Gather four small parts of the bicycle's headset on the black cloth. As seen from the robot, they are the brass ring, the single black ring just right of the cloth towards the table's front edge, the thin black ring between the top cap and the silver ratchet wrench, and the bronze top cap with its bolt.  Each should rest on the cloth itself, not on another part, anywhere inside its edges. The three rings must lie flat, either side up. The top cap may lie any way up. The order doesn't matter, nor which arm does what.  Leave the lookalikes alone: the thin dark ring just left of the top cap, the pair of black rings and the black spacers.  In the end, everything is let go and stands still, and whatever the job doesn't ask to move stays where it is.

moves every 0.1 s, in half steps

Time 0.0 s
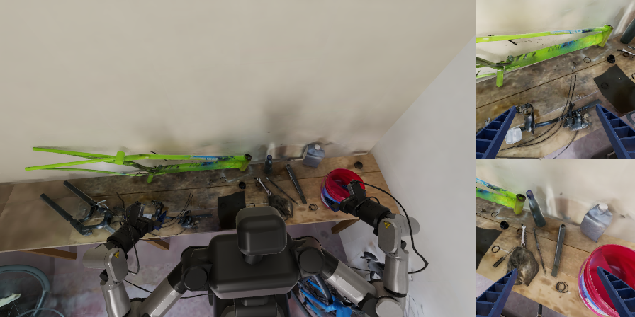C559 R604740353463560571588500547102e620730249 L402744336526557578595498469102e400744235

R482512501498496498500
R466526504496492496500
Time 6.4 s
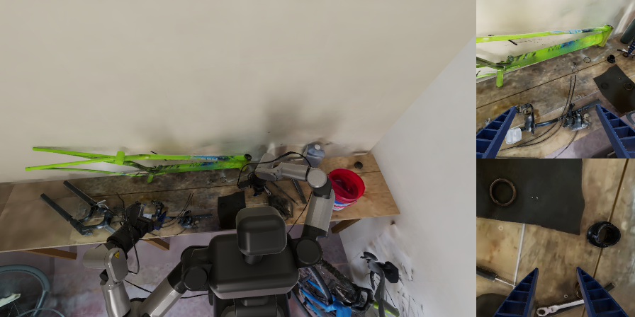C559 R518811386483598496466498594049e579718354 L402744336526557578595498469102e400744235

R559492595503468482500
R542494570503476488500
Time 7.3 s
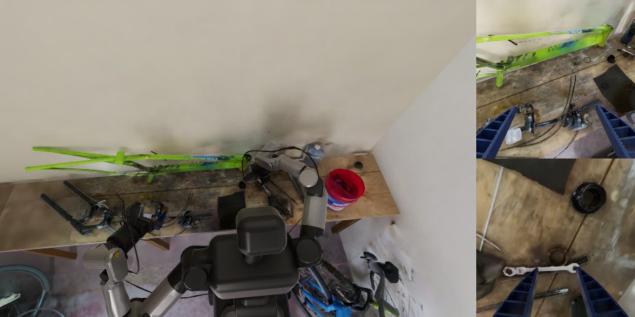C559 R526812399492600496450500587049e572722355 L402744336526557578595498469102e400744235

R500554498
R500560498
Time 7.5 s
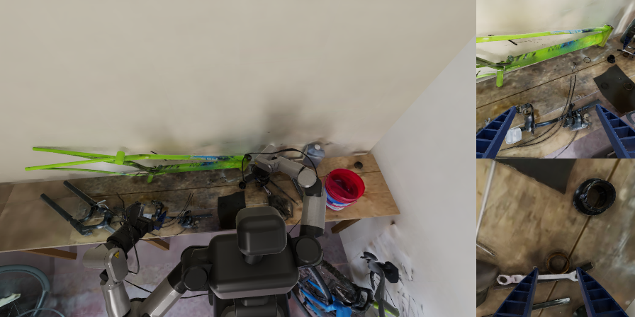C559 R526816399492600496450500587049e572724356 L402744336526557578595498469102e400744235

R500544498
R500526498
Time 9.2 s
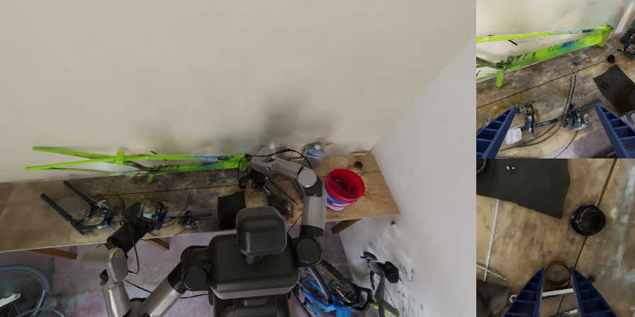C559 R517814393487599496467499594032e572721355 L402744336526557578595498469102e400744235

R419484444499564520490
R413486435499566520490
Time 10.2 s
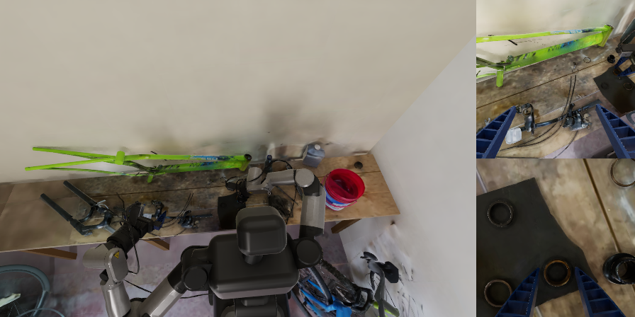C559 R495820377471595509528500596044e570720355 L402744336526557578595498469102e400744235

Re506512500
hold
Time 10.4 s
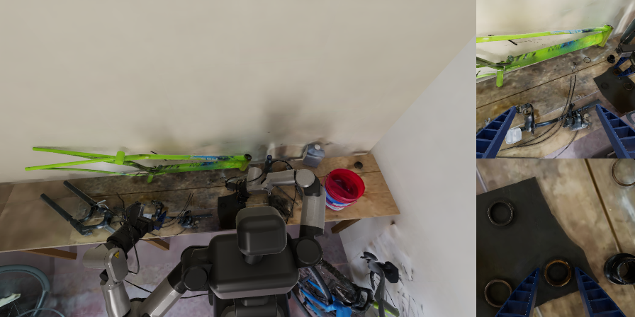C559 R495821377471595509528500596045e571721356 L402744336526557578595498469102e400744235

hold
hold
R502476502 L513512515498502502500
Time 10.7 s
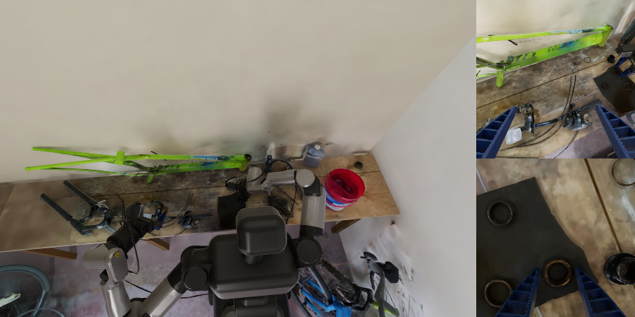C559 R495821377471595509528500596045e571721356 L402744336526557578595498469102e400744235

R502454500 L527526527496506504500
R532432494 L550548549492512506491e485464511
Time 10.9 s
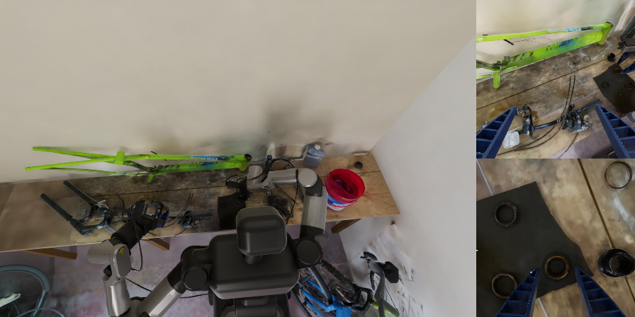C559 R497815377471595508528500596045e574717354 L405747341527559576594500467100e399742236

R569422484 L565560565490516507491e475450525
R597430477 L575576568484518507489
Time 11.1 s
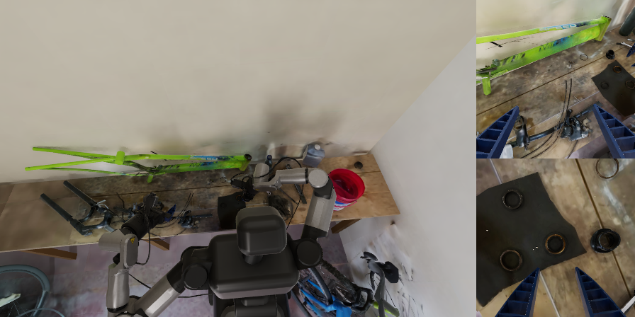C559 R506807375471595509528500596045e583712351 L412754348529562572592501462093e396736240

R610442472 L576576572486518507493
R614450470 L580578572486520509490
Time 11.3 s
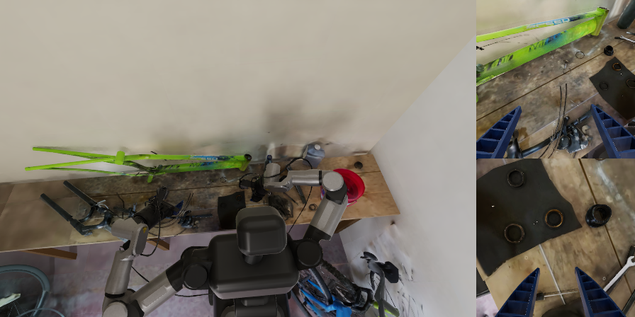C559 R514803372471595509528500596045e591709347 L417759355531565569591501458088e392732245

R606450471 L580578570486520509492
R577462480 L578578570486520509489
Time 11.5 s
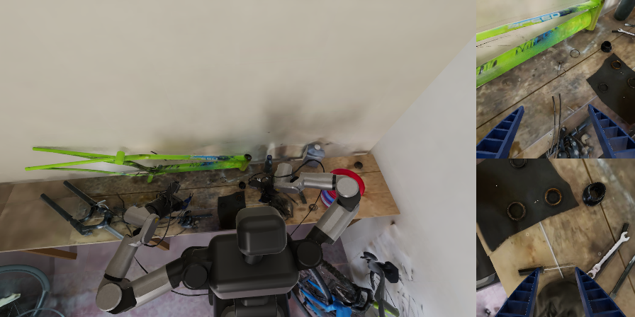C559 R526797369471595508528500596045e602706340 L426767363533569564588502452082e388725255

R553474487 L576578570484518509492
R524486493 L570576574486516509490
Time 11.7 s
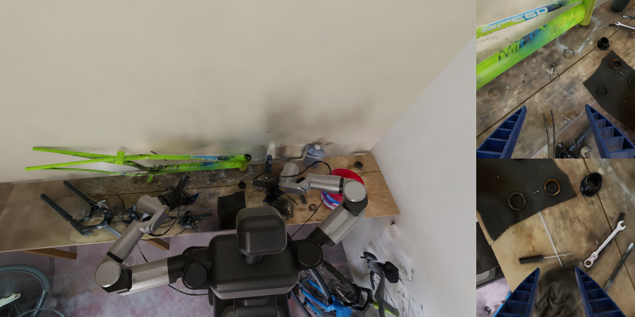C559 R532795368471595509528500596045e607705335 L436776373536574556583502445074e386715274

R506494498 L568576574486516509493
L566578574486516509490
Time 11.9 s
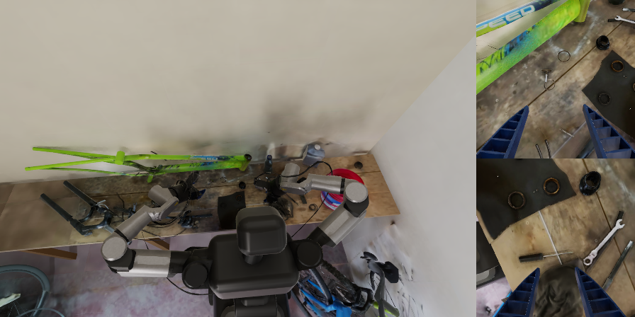C559 R533794368471595509528500596045e608705334 L444784381537578551580502439068e390708290

L568576576486516509492
L566578576486516509489
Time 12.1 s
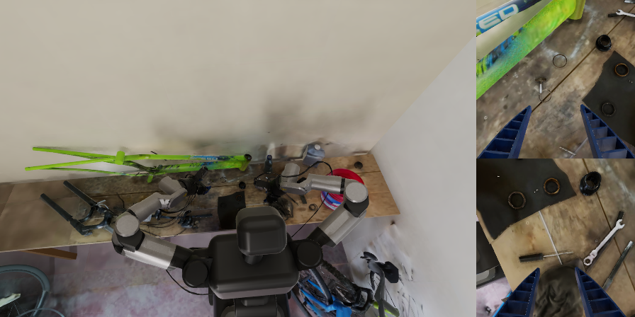C559 R533794368471595509528500596045e608705334 L451791388537582544576501434061e396705307

L568576576488516509492
L563580567492512506494
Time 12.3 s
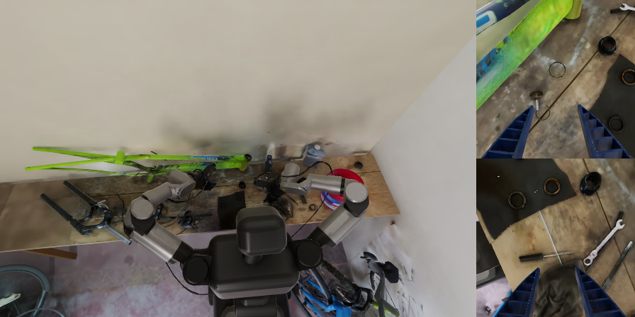C559 R532794368471595509528500596045e608705334 L457797394537584539572501431056e402705317

L555584559494506504500
L534572540
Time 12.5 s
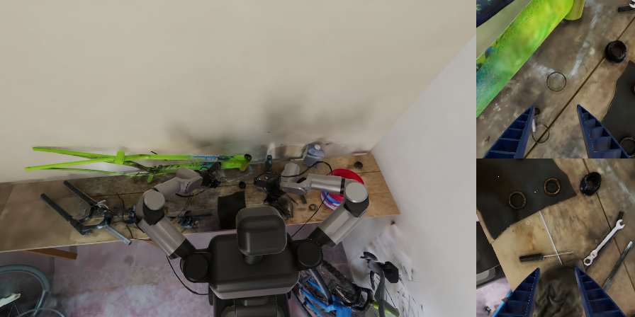C559 R532794368471595509528500596045e608705334 L463808401537586536570500429054e410711328

L523550525
L509526512
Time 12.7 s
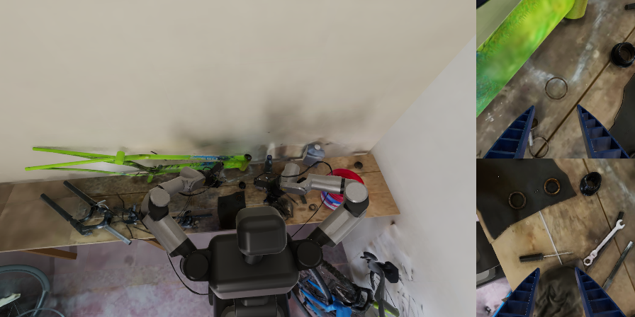C559 R532794368471595509528500596045e608705334 L465812403537586536570500429054e412714331

L504508504
L498498504
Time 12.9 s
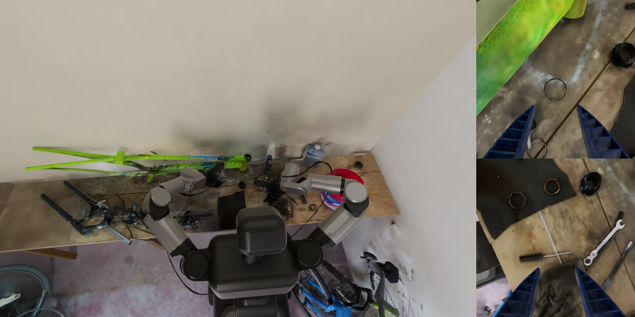C559 R532794368471595509528500596045e608705334 L466812403537586536570500429054e413714332

L498500504
L498500504
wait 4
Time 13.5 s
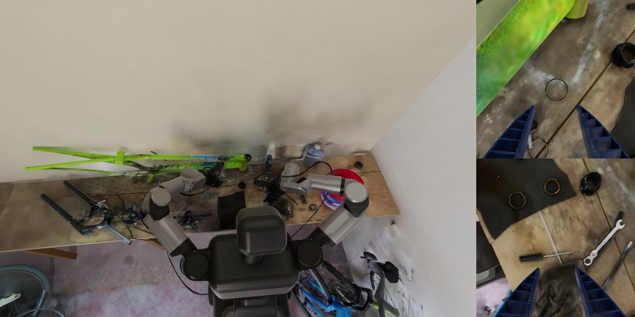C559 R532794368471595509528500596045e608705334 L465812403537586536571500429054e413714332

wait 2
L508516506
L515534513
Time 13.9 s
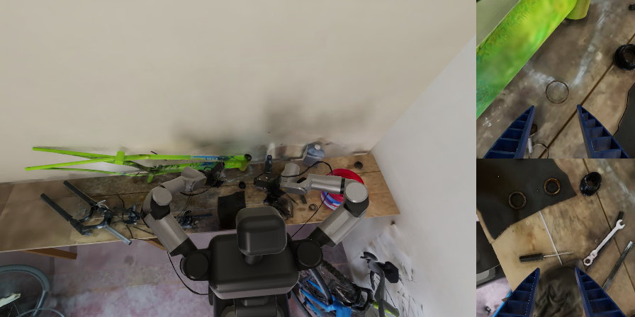C559 R532794368471595509528500596045e608705334 L467814405537586536571500429054e414716333

L521546517
L523550519
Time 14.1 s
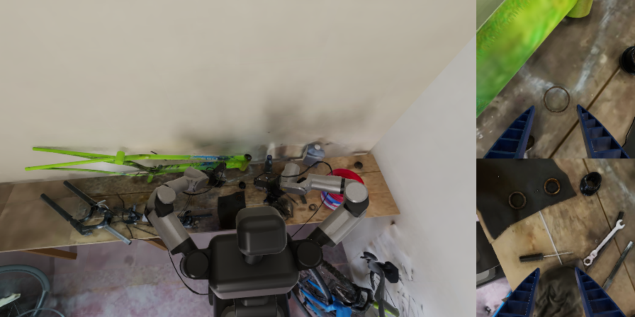C559 R532794368471595509528500596045e608705334 L469819407536586536570500429054e417719336

L515538513
L508522506
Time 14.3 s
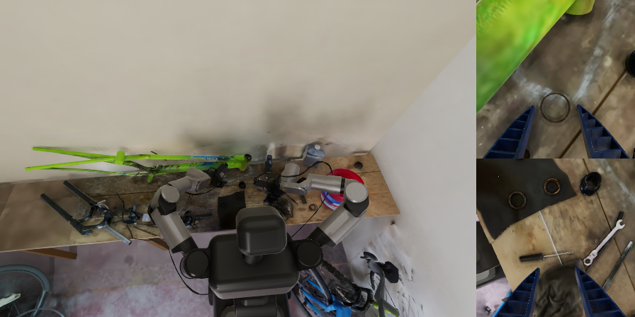C559 R532794368471595509528500596045e608705334 L470823408536586536570500429054e419722337

L504508504502500498474
L502502502500500498474
